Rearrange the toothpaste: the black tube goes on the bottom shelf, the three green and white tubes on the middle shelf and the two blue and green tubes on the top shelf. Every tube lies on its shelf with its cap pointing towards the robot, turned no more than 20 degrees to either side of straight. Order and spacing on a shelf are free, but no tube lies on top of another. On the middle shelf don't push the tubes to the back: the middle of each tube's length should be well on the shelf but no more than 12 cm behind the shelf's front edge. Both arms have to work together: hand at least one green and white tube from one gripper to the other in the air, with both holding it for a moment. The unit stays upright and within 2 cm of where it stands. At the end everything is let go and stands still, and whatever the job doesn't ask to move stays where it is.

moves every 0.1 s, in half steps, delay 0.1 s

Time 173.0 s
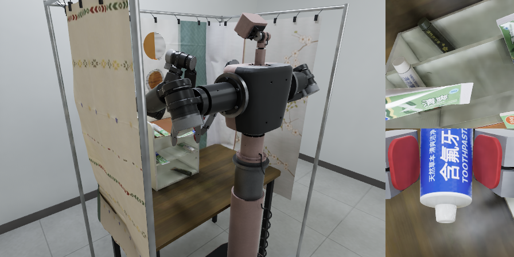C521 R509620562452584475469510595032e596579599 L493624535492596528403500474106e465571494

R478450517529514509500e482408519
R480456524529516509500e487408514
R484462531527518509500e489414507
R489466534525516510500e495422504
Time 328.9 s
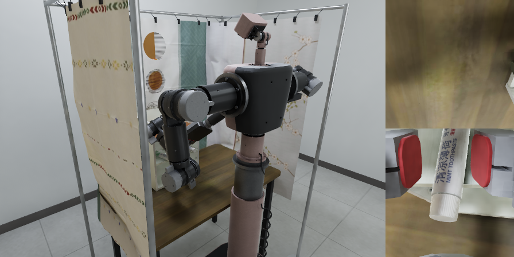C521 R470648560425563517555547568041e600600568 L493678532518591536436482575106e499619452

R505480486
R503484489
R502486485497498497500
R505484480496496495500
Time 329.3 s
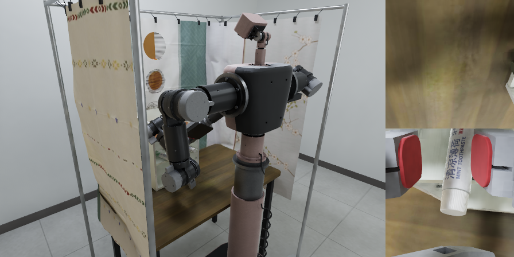C521 R472646558425565516555547568041e599598570 L493678532518591536436482575106e499619452

R502484483
R502492493498500501540
R501496498498500501540e493490519
R499494498500500500540e491486519
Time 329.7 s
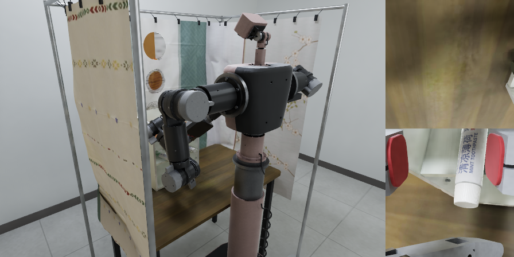C521 R472642555426566513555548568072e597597569 L493678532518591536436482575106e499619452

R501496502502500499526
R502498499499500498510
hold
hold
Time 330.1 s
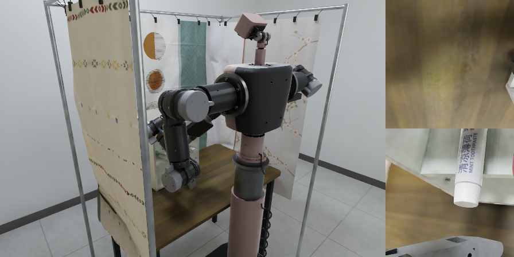C521 R472642555426566513555548568106e596595571 L493678532518591536436482575106e499619452

hold
hold
hold
hold
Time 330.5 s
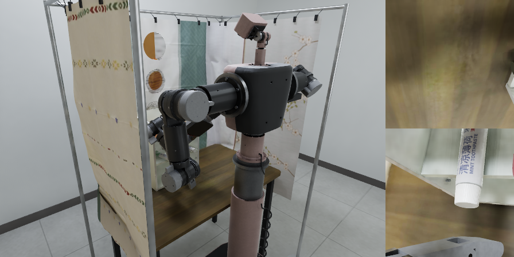C521 R472642555426566513555548568106e596595572 L493678532518591536436482575106e499619452

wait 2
R504496501502498499500e502500508
R517484502504490499500e504500524
R534468501508482498500e508496543
R552460500513474494500e508490560
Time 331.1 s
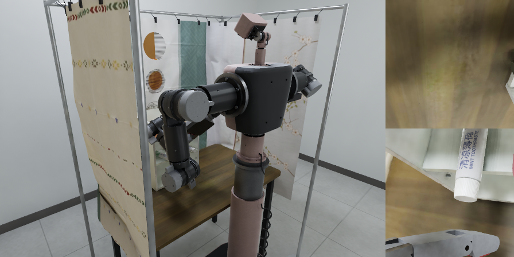C521 R475640555426567511552546572106e597595575 L493678532518591536437482575106e499619452

R567456496517468493500e510484568
R579460495521464494500e515482569
R584472496523464494500e515480562
R572482499519472495500e514482550
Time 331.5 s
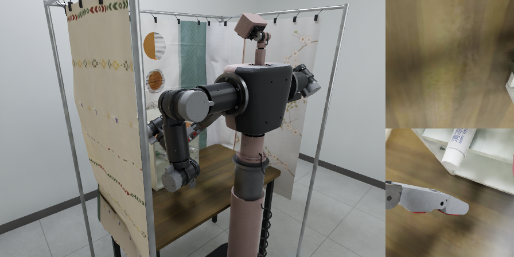C521 R490632553429570502534533588106e599592588 L493678532518591536437482575106e499619452

R546490502514482496500e508488531
R518496503506492498500e503494512
R503500503
hold
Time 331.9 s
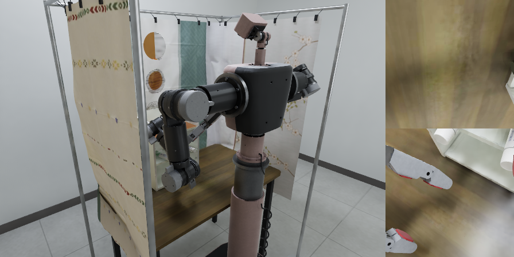C521 R498630553430572499525525593106e600589594 L493678532518591536437482575106e499619452

hold
hold
hold
hold
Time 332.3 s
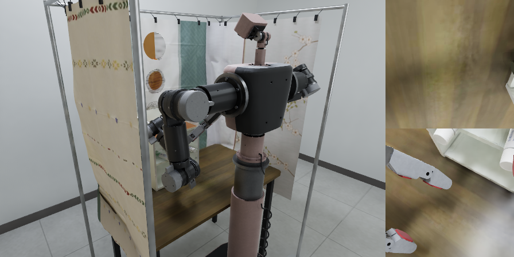C521 R498630553430572499525525593106e600589594 L493678532518591536437482575106e499619452

hold
hold
hold
hold
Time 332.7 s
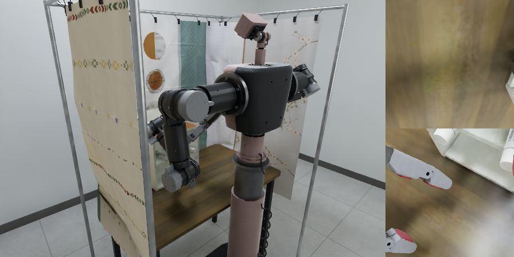C521 R498630553430572499525525593106e600589594 L493678532518591536437482575106e499619452

hold
hold
hold
hold
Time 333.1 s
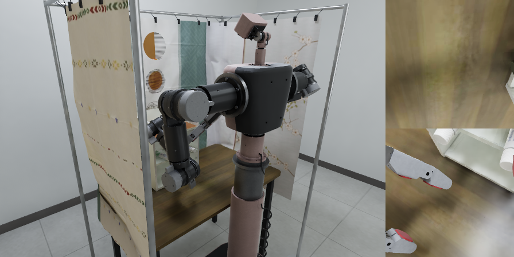C521 R498630553430572499525525593106e600589594 L493678532518591536437482575106e499619452

done
